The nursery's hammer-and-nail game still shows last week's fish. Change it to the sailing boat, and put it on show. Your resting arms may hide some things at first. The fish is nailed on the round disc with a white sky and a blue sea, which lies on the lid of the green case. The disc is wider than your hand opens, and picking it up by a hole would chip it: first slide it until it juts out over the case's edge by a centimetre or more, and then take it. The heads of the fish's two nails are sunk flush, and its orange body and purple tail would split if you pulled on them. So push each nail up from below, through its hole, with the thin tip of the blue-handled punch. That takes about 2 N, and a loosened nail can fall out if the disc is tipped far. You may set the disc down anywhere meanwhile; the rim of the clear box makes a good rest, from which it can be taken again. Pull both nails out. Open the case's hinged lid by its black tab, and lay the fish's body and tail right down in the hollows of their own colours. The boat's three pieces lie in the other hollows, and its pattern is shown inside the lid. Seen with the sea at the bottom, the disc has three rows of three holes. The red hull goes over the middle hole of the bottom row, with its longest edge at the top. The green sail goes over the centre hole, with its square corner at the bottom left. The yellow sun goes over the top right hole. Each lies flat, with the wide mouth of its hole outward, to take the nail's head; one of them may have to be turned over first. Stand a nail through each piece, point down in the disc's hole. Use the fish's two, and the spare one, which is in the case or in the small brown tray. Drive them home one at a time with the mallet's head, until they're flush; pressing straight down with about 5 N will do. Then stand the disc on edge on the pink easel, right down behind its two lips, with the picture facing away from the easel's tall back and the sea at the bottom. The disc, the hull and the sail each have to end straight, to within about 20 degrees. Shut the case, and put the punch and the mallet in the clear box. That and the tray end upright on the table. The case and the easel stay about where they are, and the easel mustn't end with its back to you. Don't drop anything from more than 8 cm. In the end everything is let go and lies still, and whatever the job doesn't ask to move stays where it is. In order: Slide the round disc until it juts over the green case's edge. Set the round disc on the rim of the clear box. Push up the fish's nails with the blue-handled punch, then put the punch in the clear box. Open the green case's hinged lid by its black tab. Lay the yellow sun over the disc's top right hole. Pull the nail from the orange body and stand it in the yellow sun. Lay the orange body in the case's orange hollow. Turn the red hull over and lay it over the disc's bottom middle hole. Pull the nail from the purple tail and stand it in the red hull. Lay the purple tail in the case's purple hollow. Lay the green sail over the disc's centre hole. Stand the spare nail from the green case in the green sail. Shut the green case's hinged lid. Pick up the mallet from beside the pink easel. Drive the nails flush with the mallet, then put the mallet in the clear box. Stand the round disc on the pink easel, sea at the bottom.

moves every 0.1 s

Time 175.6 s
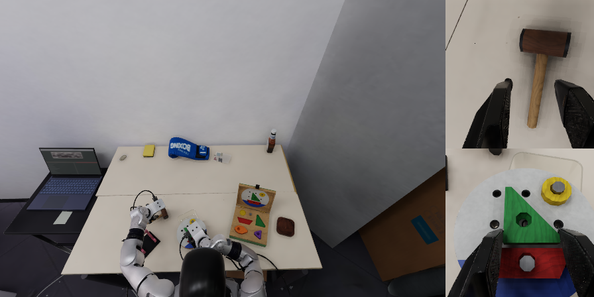C547 R467733334450564558576500565047e528717302 L414740362510590542558529424035e419692297

R501503502
hold
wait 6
R501500501
R502500501501501500490
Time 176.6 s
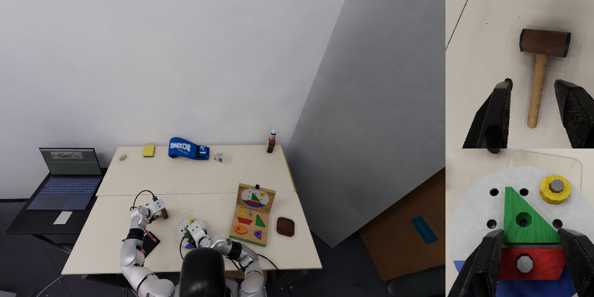C547 R467734335451564558576500565047e529717302 L414740362510590542558529424035e419692297

R502500501
hold
R500501499500499500490
hold
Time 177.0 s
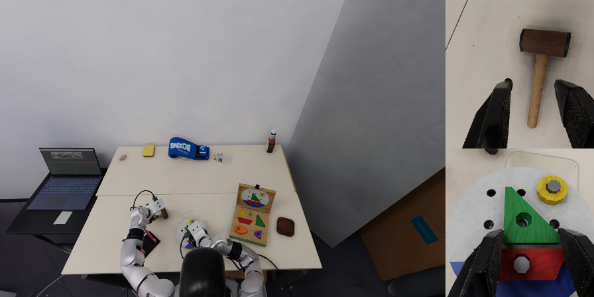C547 R468734335451564559576499564047e529717302 L414740362510590542558529424035e419692297

hold
hold
hold
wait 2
R500500500500500500514
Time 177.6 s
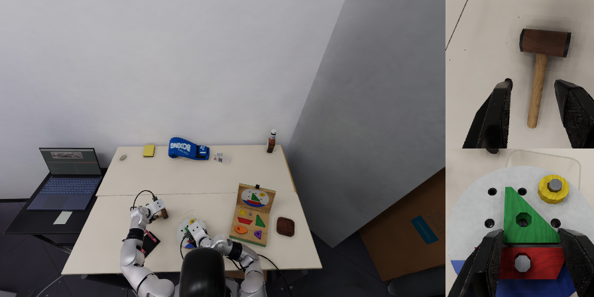C547 R468734335450564559576499565048e529717302 L414740362510590542558529424035e419692297

R500500500500500500513
R500500500500500500511
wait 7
R500495501
R501490503501500501500
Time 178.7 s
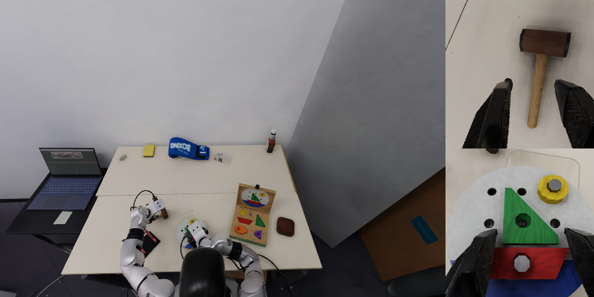C547 R468734335451564559576499565059e529717302 L414740362510590542558529424035e419692297

R503484503
R505480502500500501500
R516480508501500502496
R525482514501499503500
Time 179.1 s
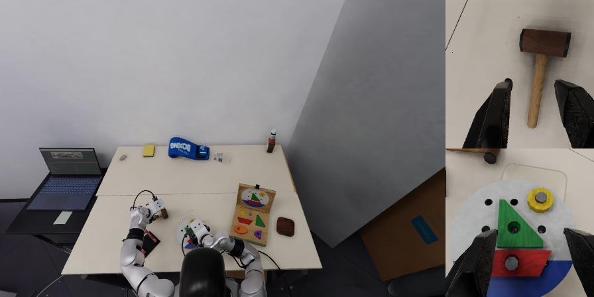C547 R471728337450562560576499565057e531714304 L414740362510590542558529424035e419692297

R534489519502500503489
R534494517502499504491
R535497518502499504495
R526496515503500503500
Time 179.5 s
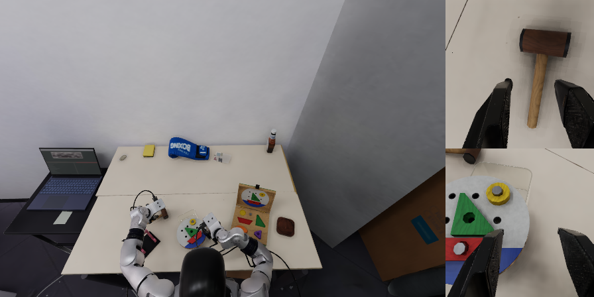C547 R484727343447560560576501565047e543712301 L414740362510590542558529424035e419692297

R527497514502500502492
R531499514502500502492
R540501518502502501495e526494485
R528498515502501502500
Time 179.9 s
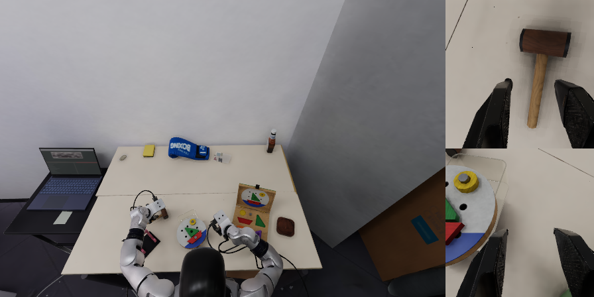C547 R494729346446560560575502566040e552710297 L414740362510590542558529424035e419692297

R529497515502501502492
R535500516502502501492
R542502517502503500500
R530499515
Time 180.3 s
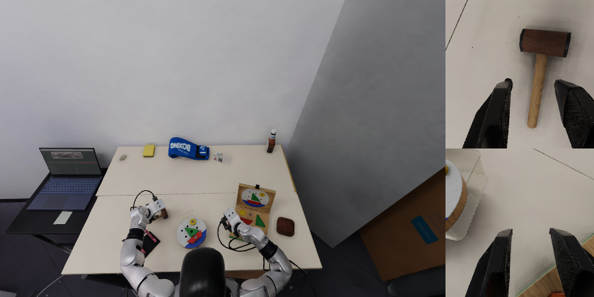C547 R505731350447560560576502565032e558707292 L414740362510590542558529424035e419692297

R531499515
R535501514
R544502516501502500500
R534499514
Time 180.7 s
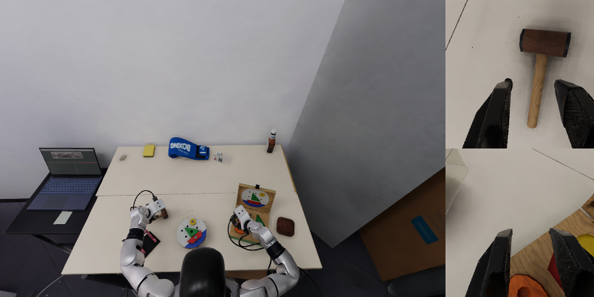C547 R516733353447560560576502565032e562704289 L414740362510590542558529424035e419692297

R534499515
R536501515
R540501516502502500500
R533501513
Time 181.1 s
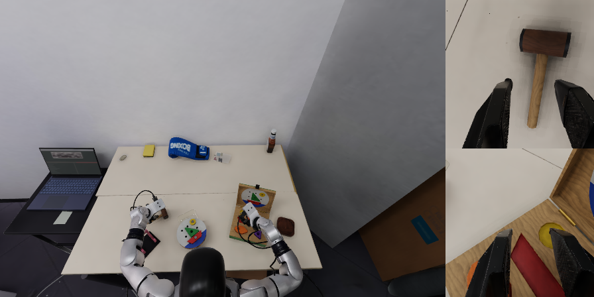C547 R527734357446559560576503565032e564702288 L414740362510590542558529424035e419692297

R528502510
R523503508
R522502507
R519502506501503499500
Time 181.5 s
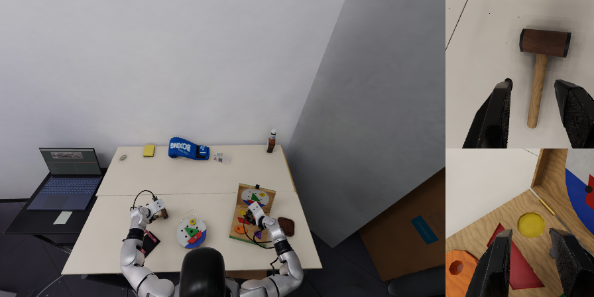C547 R533736359446559560576503565032e564701287 L414740362510590542558529424035e419692297

R516501505
R514500505
R514499505
R511498504
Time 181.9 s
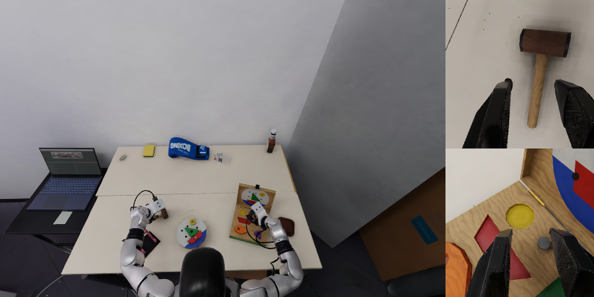C547 R536738359447560560577503564032e564701287 L414740362510590542558529424035e419692297

R510497505
R510497506
R509497506
R506495505
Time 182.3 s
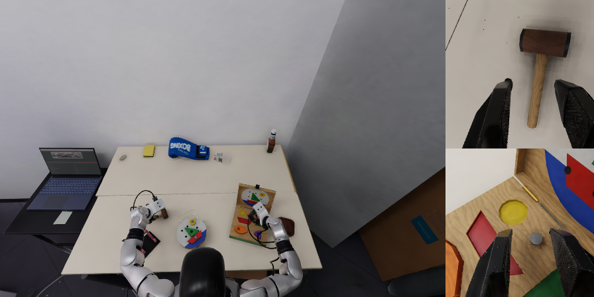C547 R538739360447560560577503564032e564702288 L414740362510590542558529424035e419692297

R504494504
R504494504
R504494504
R504494504
R504495503
R503496502
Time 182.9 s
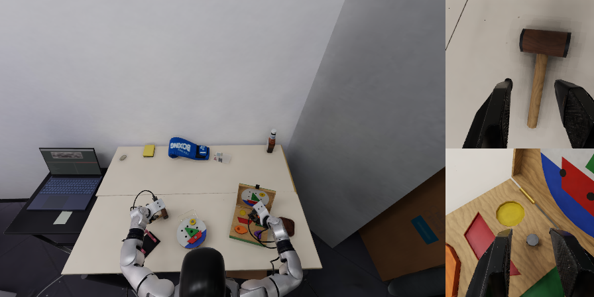C547 R539738361448559561577503564032e564701288 L414740362510590542558529424035e419692297

R502497502
R501498501
hold
hold
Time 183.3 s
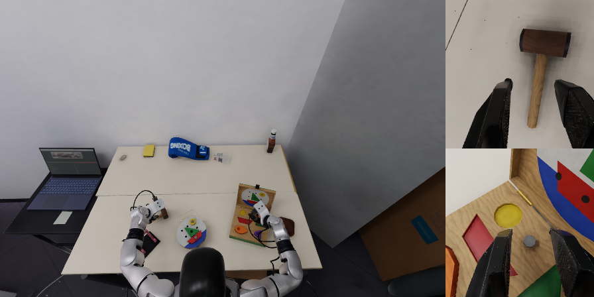C547 R539737361448559562577502563032e564701288 L414740362510590542558529424035e419692297

hold
R500505499500500500495
R499509498499500500495
R499509498
R499511497
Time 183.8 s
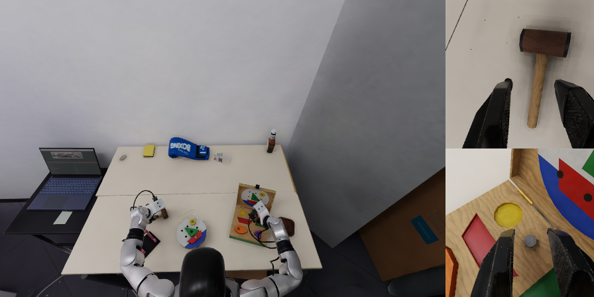C547 R539738361448559562577502563028e564702288 L414740362510590542558529424035e419692297

R500512498
R499512498499499500500
R500512499
R500511500500499500500
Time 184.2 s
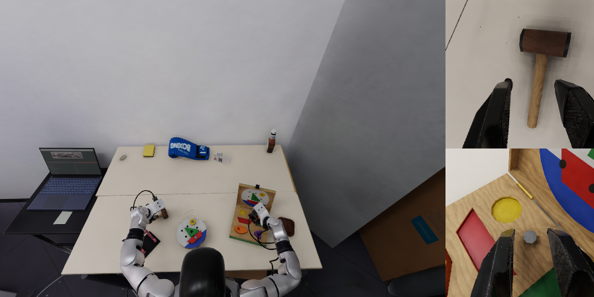C547 R539741361448559562577502564028e563703288 L414740362510590542558529424035e419692297

R499508500
R499504500501499500500
R498503499
R498503499
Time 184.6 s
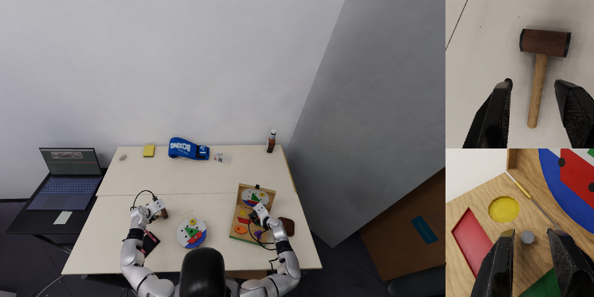C547 R539742362447558562577501564028e563704288 L414740362510590542558529424035e419692297

R498505498
R499505497
R499504498
R499502499
